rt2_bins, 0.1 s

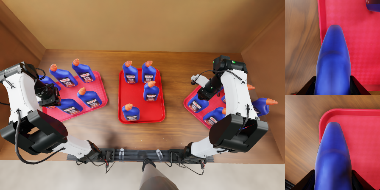R 298 -323 182, 0 1 -100, 70 -71 -1, 39. L 249 438 189, -1 -1 -100, 92 39 -1, 37. Camera 5 6 811, 42 -1 -91, 1 -100 1

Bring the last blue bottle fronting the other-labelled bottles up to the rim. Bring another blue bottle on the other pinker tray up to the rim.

0 128 128 128 128 128 128 255 128 128 128 128 128 128 255
